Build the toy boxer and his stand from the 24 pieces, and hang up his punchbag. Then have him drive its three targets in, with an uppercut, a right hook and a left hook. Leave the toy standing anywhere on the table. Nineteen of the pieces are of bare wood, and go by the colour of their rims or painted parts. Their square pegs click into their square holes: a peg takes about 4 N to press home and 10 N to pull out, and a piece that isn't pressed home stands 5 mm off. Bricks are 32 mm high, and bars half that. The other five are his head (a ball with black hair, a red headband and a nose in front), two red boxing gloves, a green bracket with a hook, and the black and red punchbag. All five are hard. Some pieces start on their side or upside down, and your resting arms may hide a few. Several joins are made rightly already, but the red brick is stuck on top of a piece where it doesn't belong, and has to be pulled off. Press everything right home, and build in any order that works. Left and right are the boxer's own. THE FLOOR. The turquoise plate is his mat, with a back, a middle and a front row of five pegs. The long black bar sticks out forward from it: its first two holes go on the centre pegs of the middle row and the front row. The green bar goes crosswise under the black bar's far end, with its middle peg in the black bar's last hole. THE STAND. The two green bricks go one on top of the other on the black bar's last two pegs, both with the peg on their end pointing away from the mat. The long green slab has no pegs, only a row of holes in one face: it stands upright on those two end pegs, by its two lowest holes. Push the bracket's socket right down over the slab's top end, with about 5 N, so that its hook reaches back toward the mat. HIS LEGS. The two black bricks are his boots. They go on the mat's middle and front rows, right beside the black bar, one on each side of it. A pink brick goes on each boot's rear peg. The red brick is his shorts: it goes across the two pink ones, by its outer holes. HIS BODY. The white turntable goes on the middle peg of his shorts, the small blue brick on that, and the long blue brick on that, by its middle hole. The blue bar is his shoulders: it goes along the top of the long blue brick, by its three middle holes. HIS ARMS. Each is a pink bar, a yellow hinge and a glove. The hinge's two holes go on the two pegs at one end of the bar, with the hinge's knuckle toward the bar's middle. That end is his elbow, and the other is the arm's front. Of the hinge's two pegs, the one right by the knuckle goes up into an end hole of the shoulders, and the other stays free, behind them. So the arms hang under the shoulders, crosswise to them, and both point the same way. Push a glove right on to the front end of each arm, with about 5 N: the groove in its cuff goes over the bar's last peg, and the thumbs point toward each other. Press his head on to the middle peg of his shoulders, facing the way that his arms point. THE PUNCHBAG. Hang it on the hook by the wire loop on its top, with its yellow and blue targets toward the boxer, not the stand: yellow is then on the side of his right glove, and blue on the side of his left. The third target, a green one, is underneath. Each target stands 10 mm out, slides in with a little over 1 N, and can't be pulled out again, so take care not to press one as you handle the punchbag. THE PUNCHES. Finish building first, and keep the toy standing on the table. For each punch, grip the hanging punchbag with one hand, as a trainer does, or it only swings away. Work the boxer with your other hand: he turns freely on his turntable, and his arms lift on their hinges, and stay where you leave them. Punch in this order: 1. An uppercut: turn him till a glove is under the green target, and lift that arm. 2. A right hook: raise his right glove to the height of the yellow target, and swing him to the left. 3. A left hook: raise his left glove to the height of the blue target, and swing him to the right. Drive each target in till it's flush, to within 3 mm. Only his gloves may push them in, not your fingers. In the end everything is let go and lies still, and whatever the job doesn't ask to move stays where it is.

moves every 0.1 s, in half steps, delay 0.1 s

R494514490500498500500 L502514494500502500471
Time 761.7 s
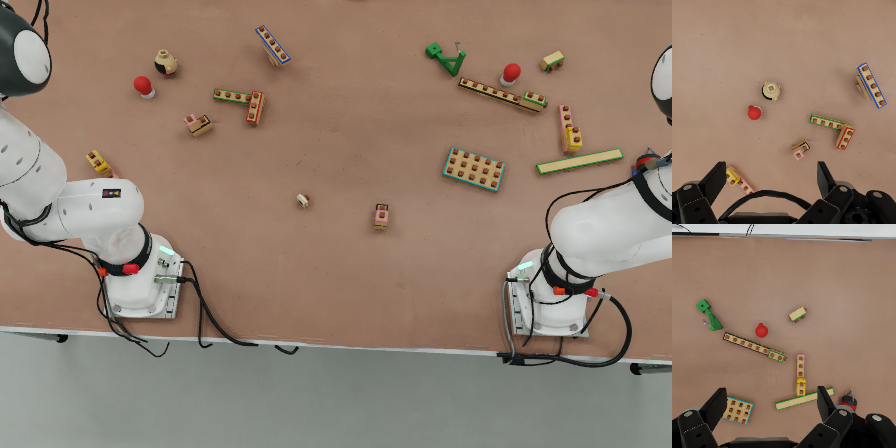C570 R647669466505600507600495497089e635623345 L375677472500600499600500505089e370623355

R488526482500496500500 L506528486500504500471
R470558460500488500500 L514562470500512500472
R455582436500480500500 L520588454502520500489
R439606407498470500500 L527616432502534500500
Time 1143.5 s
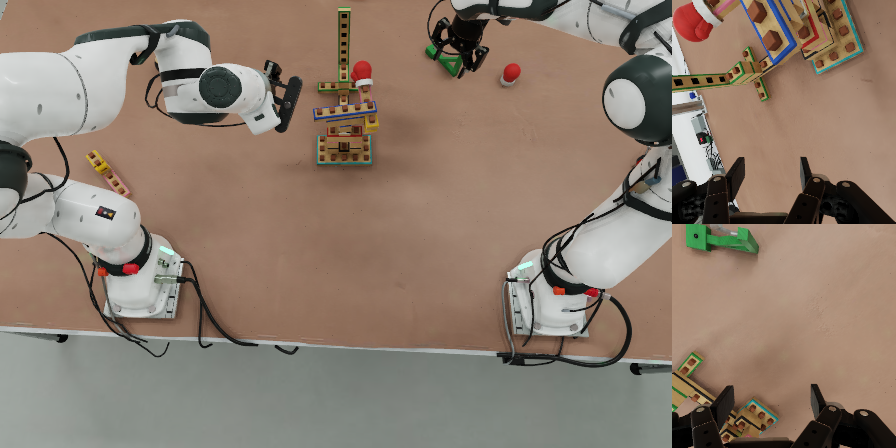C570 R571737444485598489571503430078e618625347 L460731423513580558465559427058e377621318

R626530529514598532500 L409544583439424443500
R626530533512598534500 L403548583437424449500
R630528539508598540500 L391548581438424455500
R632528543506596542500 L383544583436426461500
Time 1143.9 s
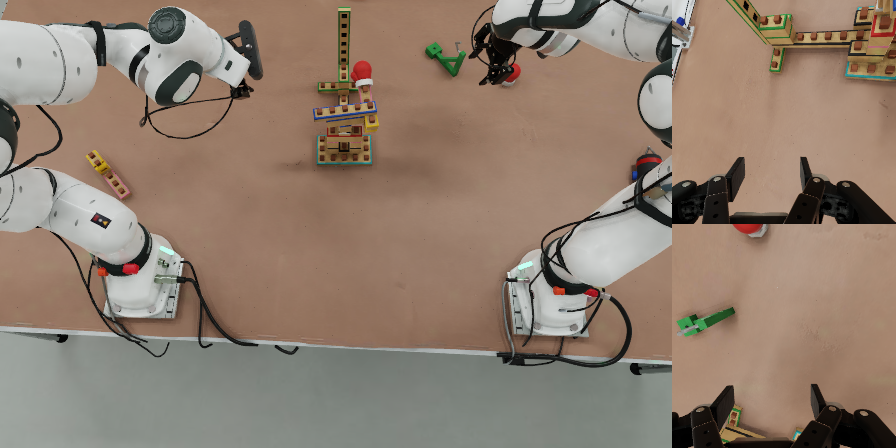C570 R594745449470595512520518404078e628622341 L439736437521590538526532409058e371619329

R639530551504592548500 L377536581436428467500
R645532557505586550500 L375532583436430471500
R653542568503580550500 L369532579438434477500
R659552578500572548500 L359534575440436481500
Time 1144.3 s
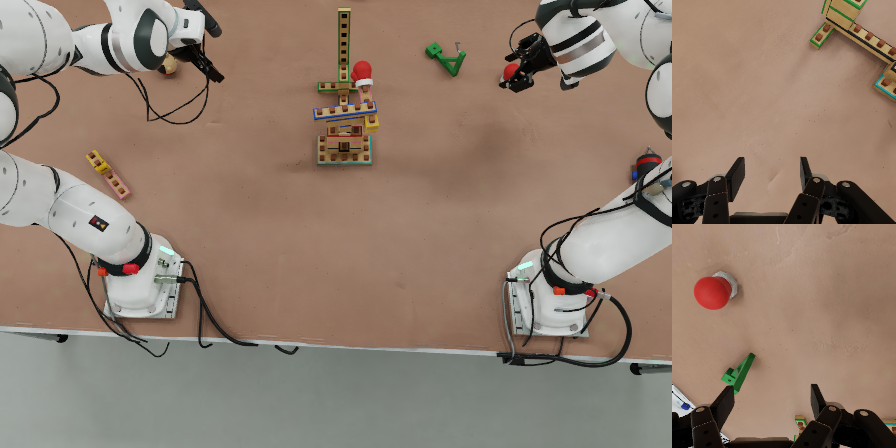C570 R615750453457585532467518407078e631622342 L416740447527594518566495425058e368620337

R645564589498558544500 L351536560440438487500
R633572603498548540500 L346538546440438489500
R591572605500534528500 L346538520442440493500
R553574601500522518500 L344536502442442495500
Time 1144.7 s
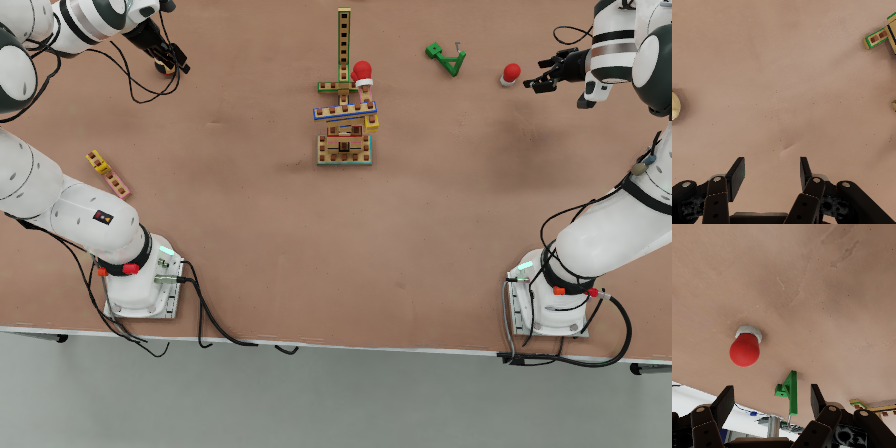C570 R635757457451575544438505422078e632625351 L393744452532595503584473452058e369621347

R515562586502510510500 L346536480442442499500
R491546574 L346534464442444499500
R487526560 L345536450442444503500
R491512552506498502500 L343538438440446507500
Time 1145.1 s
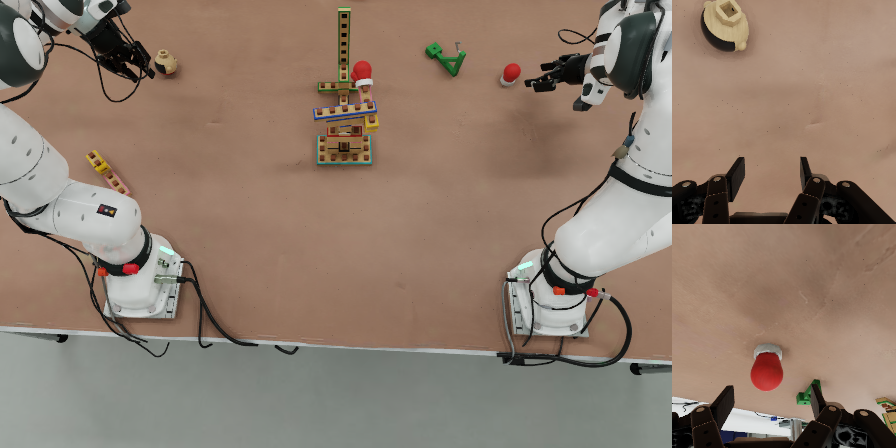C570 R641767465450572548430498429078e629633365 L365749447538592487592461496058e367624357

R496502546506498502500 L345540424438448511500
R500498542506498502500 L345542412434450515500
R500498538506500502500 L351546400432452517500
R500500536506500502500 L357550391432454519500
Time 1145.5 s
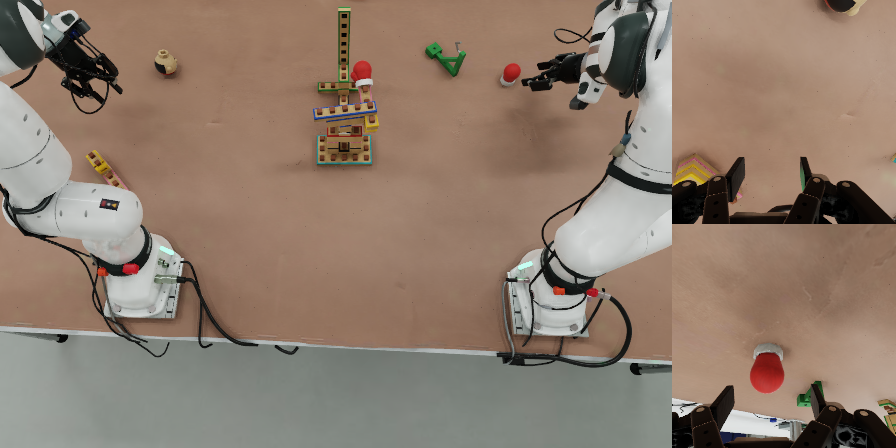C570 R640768467450573547430499428078e629634367 L343755434543587475587467535058e363627365

R500500534506500502500 L367562391434460521500
R500500534506500502500 L373570393438464521500
R502502530 L403572421448476517500
R502506522 L427570445458484514500
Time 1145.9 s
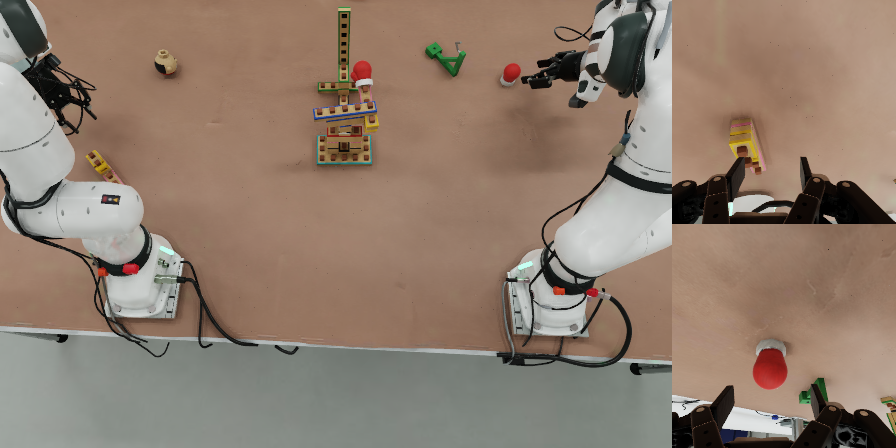C570 R639767469450572549430499429078e629635368 L326764417546581463576486564058e358633374

R504506514 L458554468470496510500
R502504506 L480538482478502508500
L490520494486506506500
R498496498 L492510500490506504500
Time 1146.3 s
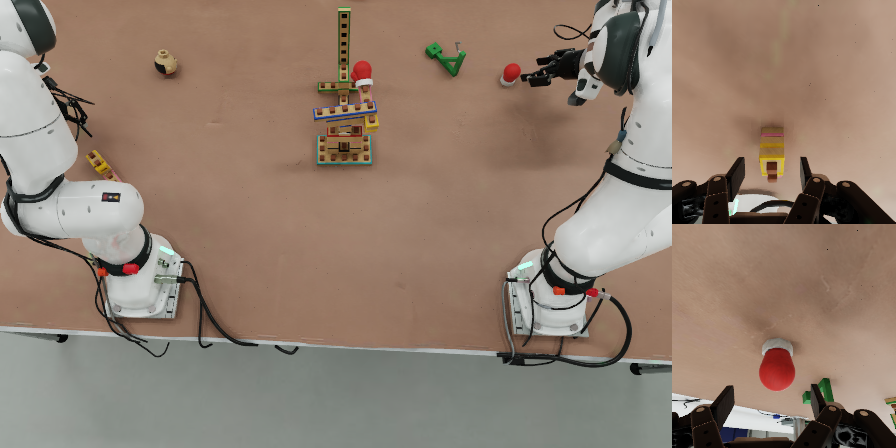C570 R640769472450571549430500428078e628637370 L321772411546577457571497570058e356639382

R498494496 L490504504494506504500
R498494496 L490502504494506504500
R498494496 L490502504494506504500
R498494496 L490502504494506504500
R498494496 L490502504494506504500
R498494496 L490502504494506504500
R498494496 L490502502494506504500
R498494496 L490502500494506504500
